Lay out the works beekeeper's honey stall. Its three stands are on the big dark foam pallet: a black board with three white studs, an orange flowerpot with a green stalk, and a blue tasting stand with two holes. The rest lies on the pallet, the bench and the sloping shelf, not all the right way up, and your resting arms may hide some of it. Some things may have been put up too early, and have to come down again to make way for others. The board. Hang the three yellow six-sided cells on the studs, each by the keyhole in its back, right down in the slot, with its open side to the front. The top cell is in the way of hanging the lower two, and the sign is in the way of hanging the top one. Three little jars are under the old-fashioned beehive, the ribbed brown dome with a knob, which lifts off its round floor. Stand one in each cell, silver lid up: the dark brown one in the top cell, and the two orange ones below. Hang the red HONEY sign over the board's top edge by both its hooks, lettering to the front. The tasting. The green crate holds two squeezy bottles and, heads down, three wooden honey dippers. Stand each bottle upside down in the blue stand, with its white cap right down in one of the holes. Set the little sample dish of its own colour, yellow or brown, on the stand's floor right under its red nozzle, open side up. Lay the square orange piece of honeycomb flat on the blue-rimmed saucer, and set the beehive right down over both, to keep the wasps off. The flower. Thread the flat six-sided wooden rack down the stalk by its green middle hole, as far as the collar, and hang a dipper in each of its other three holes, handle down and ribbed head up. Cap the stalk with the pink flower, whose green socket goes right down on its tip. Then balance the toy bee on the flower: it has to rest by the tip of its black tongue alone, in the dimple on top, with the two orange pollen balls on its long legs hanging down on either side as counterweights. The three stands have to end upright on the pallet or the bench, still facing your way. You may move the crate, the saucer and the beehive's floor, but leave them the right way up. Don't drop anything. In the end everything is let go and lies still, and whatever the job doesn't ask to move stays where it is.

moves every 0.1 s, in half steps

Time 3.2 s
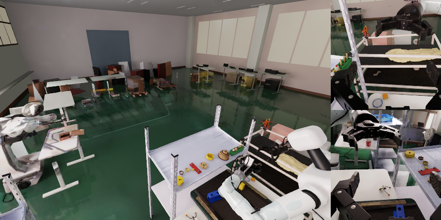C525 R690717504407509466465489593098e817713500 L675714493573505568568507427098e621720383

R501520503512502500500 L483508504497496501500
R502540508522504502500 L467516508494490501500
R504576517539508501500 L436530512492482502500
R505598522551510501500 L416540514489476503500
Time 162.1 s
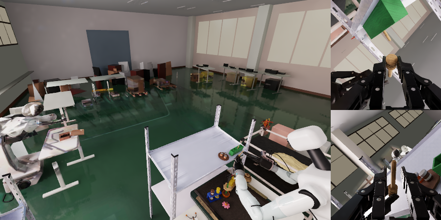C525 R688752558416471545511573567021e794742486 L675759555535511593432435534017e643744405

R543518503511508486500
R526514530521514473500
R517510544521516470500 L482508487502502513490
R518514547519516469500 L464516475504504528490
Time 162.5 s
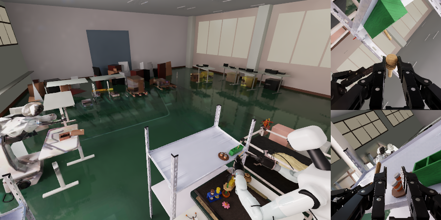C525 R693755563416479549529559575021e804738485 L674759554536512593437430534017e642743404

R517518548521514466506 L435534457506508551490
R515516552522514464506 L423544443508512566490
R512514552524514465506 L426550437510516575490
R511512551524512465500 L439552436512518576490
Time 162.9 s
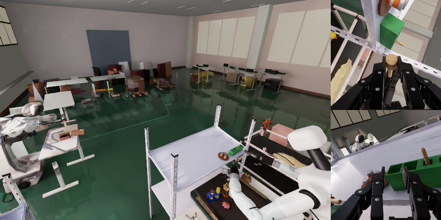C525 R695759573417492555549535580027e810733487 L662766543537522590481407531017e637739399

R514518565530514452500 L456550438510522575490
R516516581534514441500 L468552438510524575490
R514512565526510455500 L482548437513526574490
R510508544516506470500 L490546440512528571490
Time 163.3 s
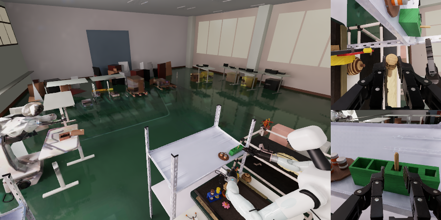C525 R697763586421507561562500579028e813729489 L657775532538534586537409519017e633736393

R504508519507502485500 L503552438512532571490
R502498508 L506548440513534570490e496496472
L509550440512536568490
L512550439514538568490
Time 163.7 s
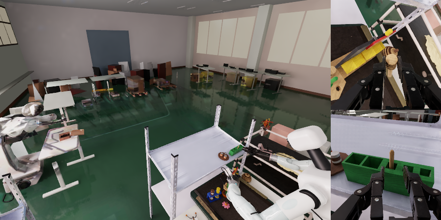C525 R698764588422509562562496578028e813729490 L659784521539544581580440495017e632735388

L511550441515540566490
L507552439514540565490
L503546443511540558490
L499542445509538553490
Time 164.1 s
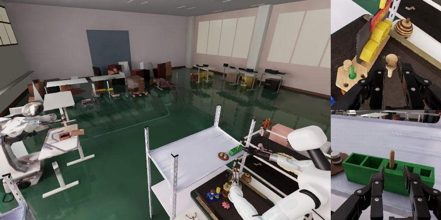C525 R698764588422509562562496578028e813729490 L661793510539554575592482465017e631733384

L495530459507528538490
L495520471506518525490
L497516482502510513490
L499508490
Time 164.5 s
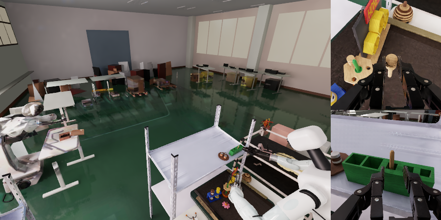C525 R698763588422509562562496578028e813729490 L661796505539557572589497454017e630732382

L498504496
L498502496
L498504496
L499504497
hold
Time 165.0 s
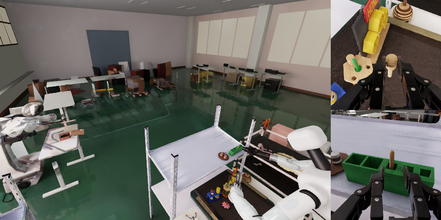C525 R698763588422509562562496578028e813729490 L661797505540557572588497453017e630732382

hold
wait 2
L493500512500498500490
L487500525499496502490
L479500546500494504490
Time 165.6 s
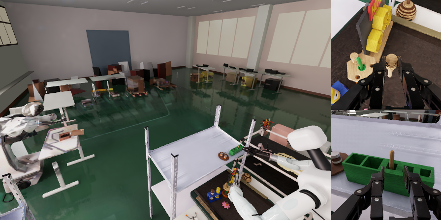C525 R698763588422509562562496578028e813729490 L658798508537559572589498455017e630732385

L480496556500496504490
L487492544
L490492539502498501490
L488498535501496503490
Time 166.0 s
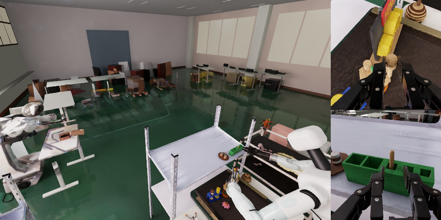C525 R698763588422509562562496578028e813729490 L655798515534560572591500458017e629732391

L492498528
L499502516
L501512506
L503516502
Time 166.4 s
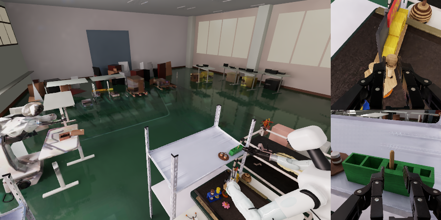C525 R698763588422509562562496578028e813729490 L653799518533560573591501458017e630733394

L505518503
L505516503
L505514503
L503514502
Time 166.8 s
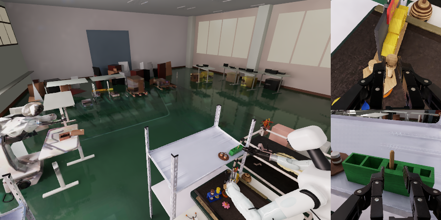C525 R698763588422509562562496578028e813729490 L654802518533560573591501458017e631734394

L502514501
L502508501
hold
L502498504
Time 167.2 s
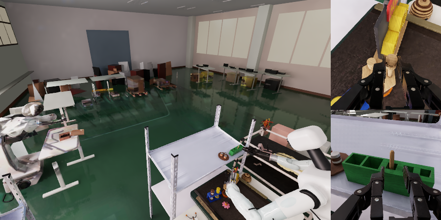C525 R698763588422509562562496578028e813729490 L654804518533560573591501458017e632735394

L502498504
hold
hold
hold
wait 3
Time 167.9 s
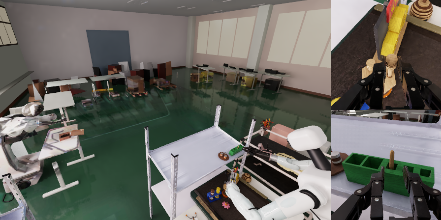C525 R698763588422509562562496578028e813729490 L654803518533560573591500458017e632735395

L500514500
L500526500
L500536500
L500532500
